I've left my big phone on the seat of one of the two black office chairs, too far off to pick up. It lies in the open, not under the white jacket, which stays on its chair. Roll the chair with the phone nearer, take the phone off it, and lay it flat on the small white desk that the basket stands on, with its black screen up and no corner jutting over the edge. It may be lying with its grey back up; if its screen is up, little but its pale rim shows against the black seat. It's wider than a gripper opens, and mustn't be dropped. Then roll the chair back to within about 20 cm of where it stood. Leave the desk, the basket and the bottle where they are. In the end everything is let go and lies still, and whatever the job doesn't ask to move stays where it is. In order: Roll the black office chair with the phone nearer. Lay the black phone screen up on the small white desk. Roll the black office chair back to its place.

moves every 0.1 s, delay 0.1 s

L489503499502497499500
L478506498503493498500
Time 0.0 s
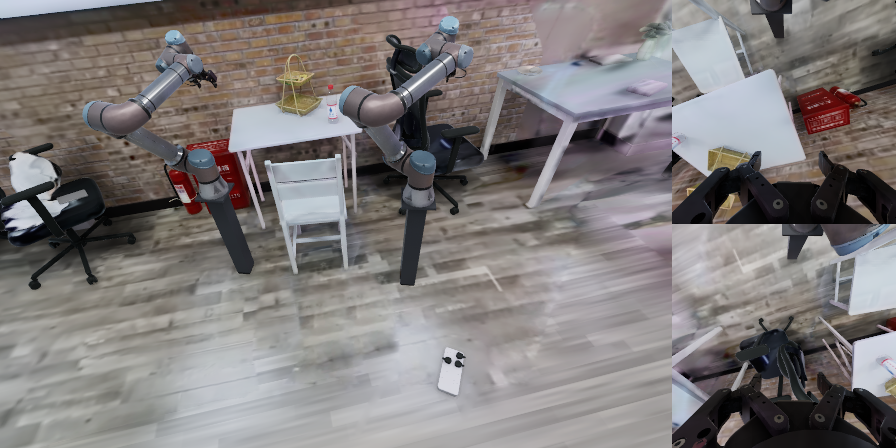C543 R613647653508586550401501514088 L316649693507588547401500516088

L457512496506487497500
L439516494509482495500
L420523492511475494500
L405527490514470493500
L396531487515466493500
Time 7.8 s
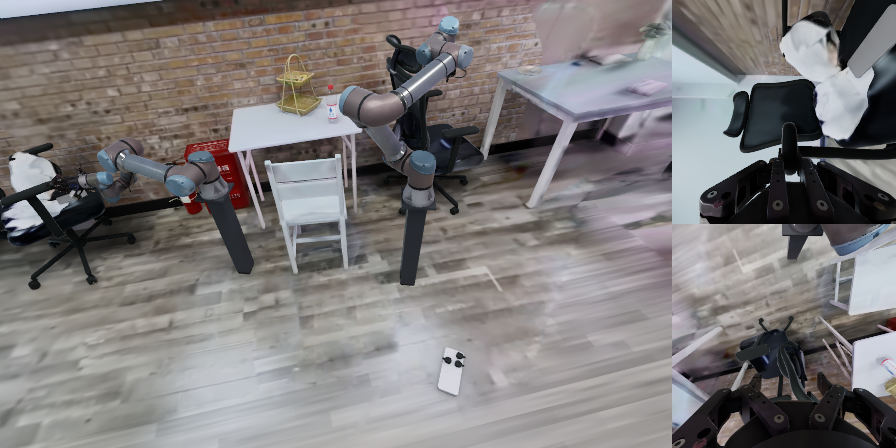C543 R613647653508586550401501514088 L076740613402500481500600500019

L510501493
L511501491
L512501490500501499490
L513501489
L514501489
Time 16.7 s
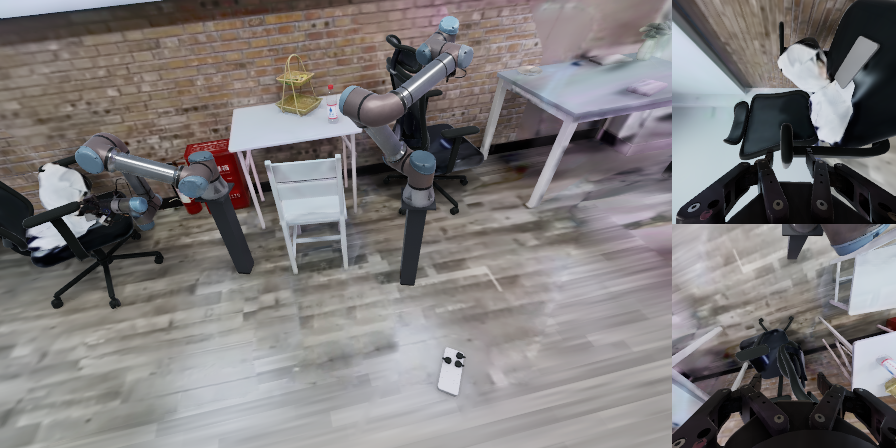C543 R613647653508586550401501514088 L158740563400503504503600497053

L491504571473515470500
L467512581472514469500
L451518584471514469500
L438526580471513469500
L428531575472512469500
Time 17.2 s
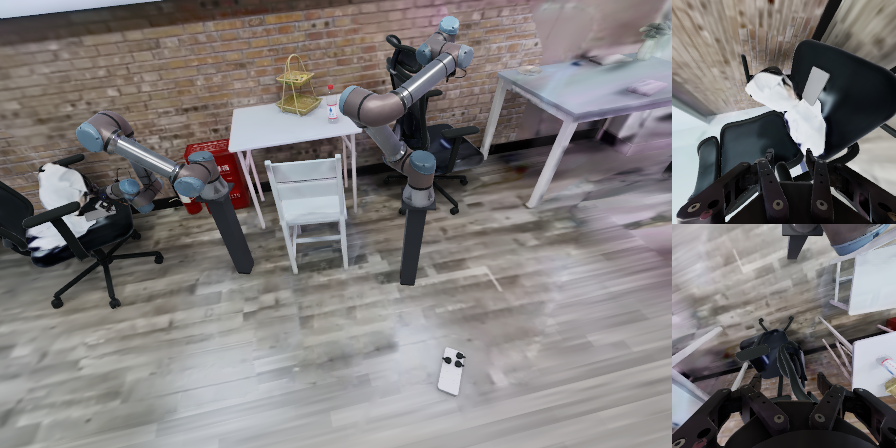C543 R613647653508586550401501514088 L154743582407535513530590470053

L420535566472511468505
L415537558473511468505
L411537551474511468506
L408537547475511467506
L407537544475511467500
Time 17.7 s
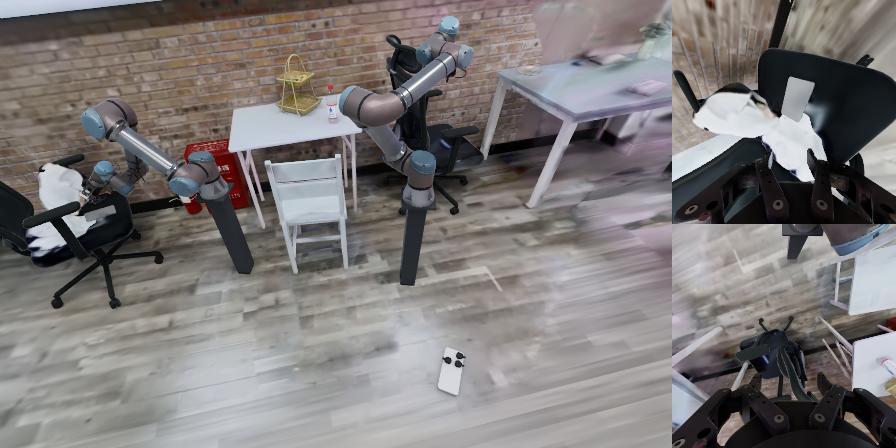C543 R613647653508586550401501514088 L130755601426567508551564443058

L407540542476512467500
L411544539475513466500
L415548536475514464500
L431551527477513466500
L446552518479512468500
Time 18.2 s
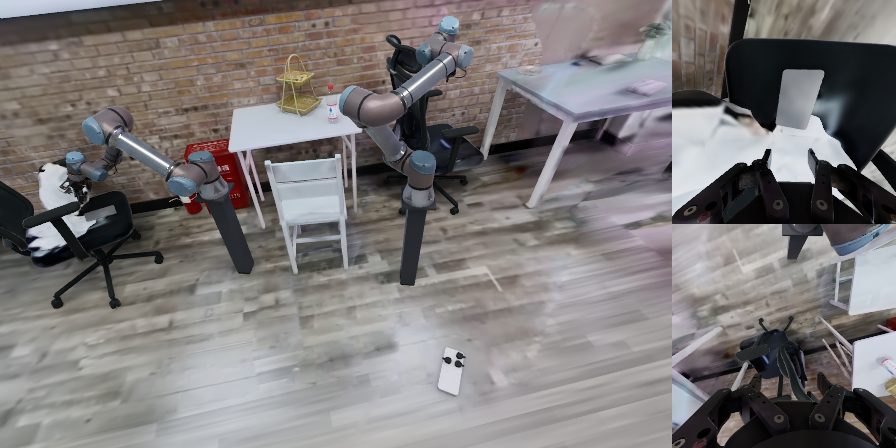C543 R613647653508586550401501514088 L099770614458590493559522422059

L464547509485509477500
L477543503490506485500
L487530501495503492500
L493519500497502496500
L496510500
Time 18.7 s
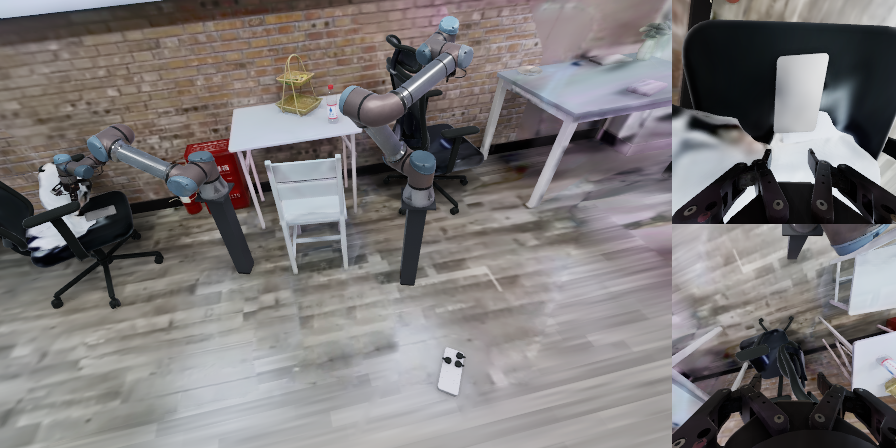C543 R613647653508586550401501514088 L090783616475596484556501417059

L498505500
L499502501
hold
hold
hold
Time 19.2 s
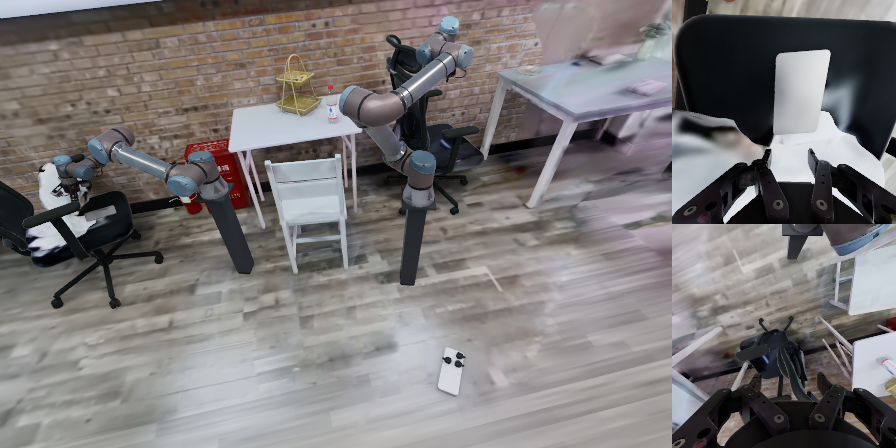C543 R613647653508586550401501514088 L089784616476596484555500417059

hold
L499508497500498500500
L498516493
L496528487500495500500
L495538481500494500500
L494539479500493500500
L494538480500494500500
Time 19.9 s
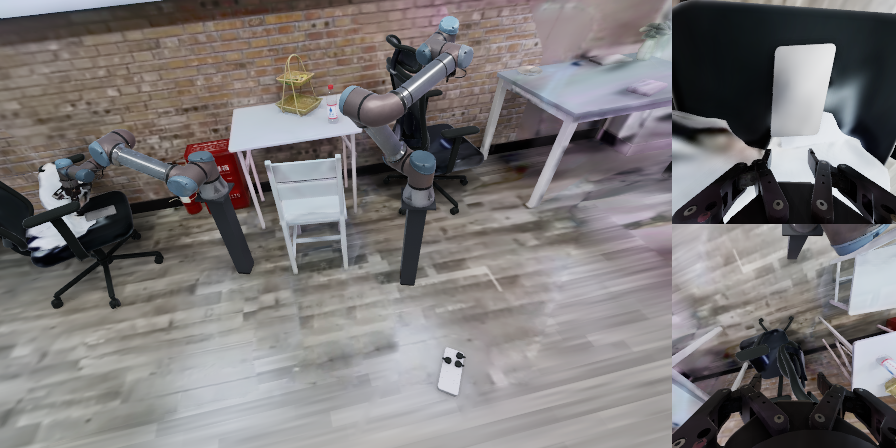C543 R613647653508586550401501514088 L089790614476596483557499418059

L494533484501496500500
L494528488501497500500
L495524491
L495521493
L496515495
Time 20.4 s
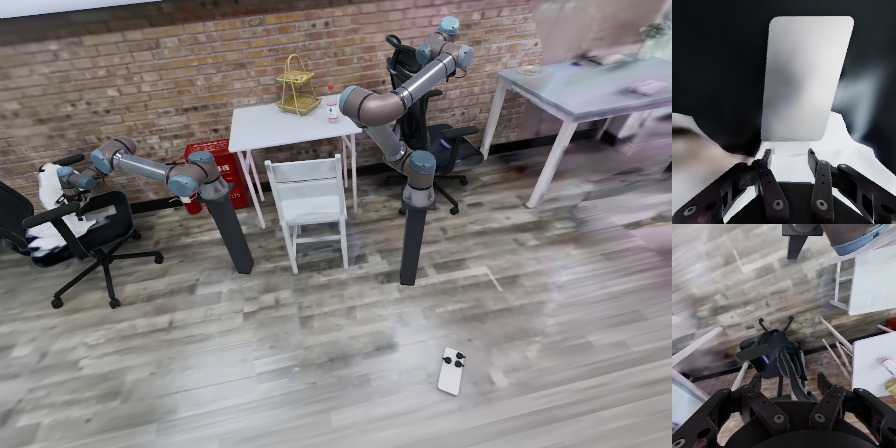C543 R613647653508586550401501514088 L087800610477596482561500420059

L497510496
L498505497
L499503497
L500502497
L501502497
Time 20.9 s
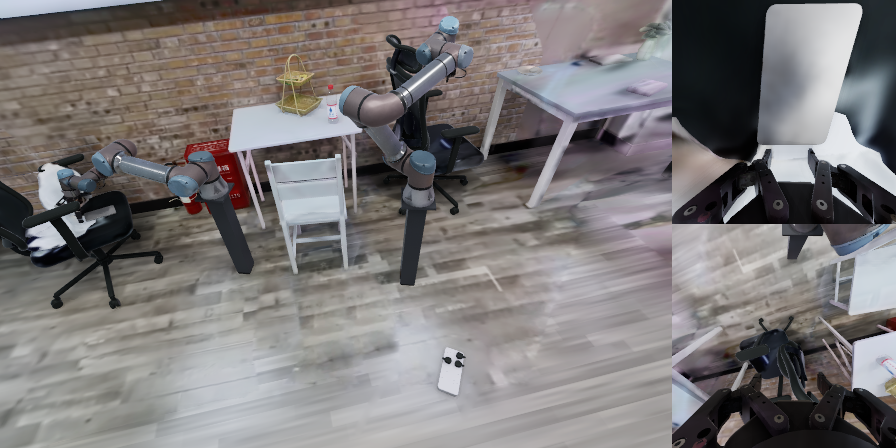C543 R613647653508586550401501514088 L086802609477596482561500421059

L501502497
L501502498
L501502498
L501502498
L501502498
L501502498
L501502498
L501502498
L504500499
L507499501
L512499504
L517499507
L521499511
L524499514
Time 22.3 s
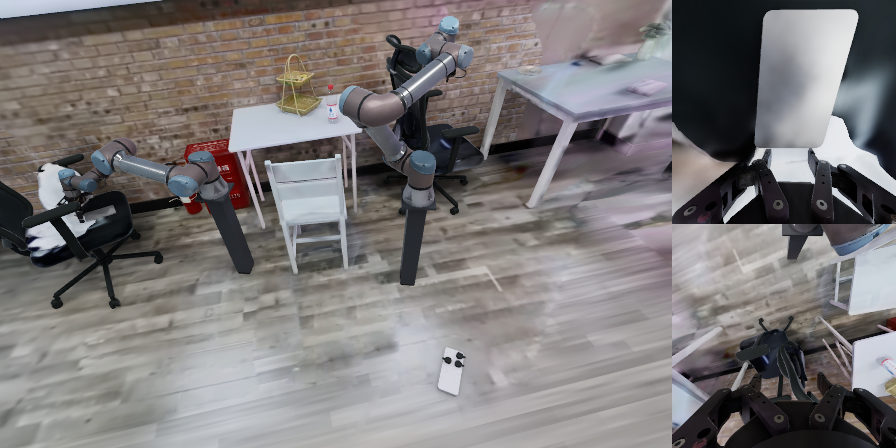C543 R613647653508586550401501514088 L088802610477596482561500421059

L526498515
L526498515
L527498516
L526497516
L527497516
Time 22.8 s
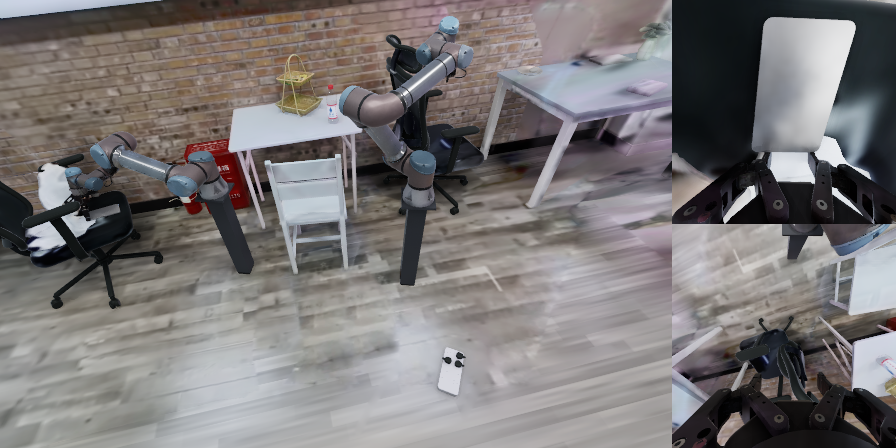C543 R613647653508586550401501514088 L096803614478596482561500421059

L527498516
L527498516
L526498516
L526498516
L526498515
